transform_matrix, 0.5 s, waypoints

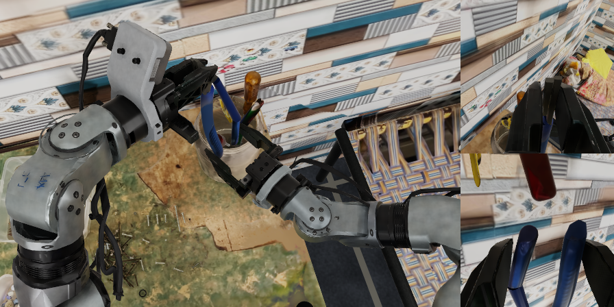R 380 -7 233, 84 53 -9, -53 85 -2, 53. L 399 9 404, 52 -81 -27, -80 -57 17, 10. Camera 129 43 828, 36 -8 -93, -23 -97 0
right matrix: -0.060 -0.532 0.845 0.380 -0.065 0.847 0.528 -0.007 -0.996 -0.023 -0.085 0.233; gripper: 0.053
left matrix: 0.294 -0.801 0.521 0.399 -0.126 -0.573 -0.810 0.009 0.948 0.172 -0.270 0.404; gripper: 0.010

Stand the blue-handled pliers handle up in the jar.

right matrix: -0.061 -0.531 0.845 0.380 -0.065 0.847 0.528 -0.006 -0.996 -0.023 -0.087 0.233; gripper: 0.012
left matrix: 0.287 -0.808 0.514 0.397 -0.124 -0.563 -0.817 0.009 0.950 0.171 -0.262 0.405; gripper: 0.035
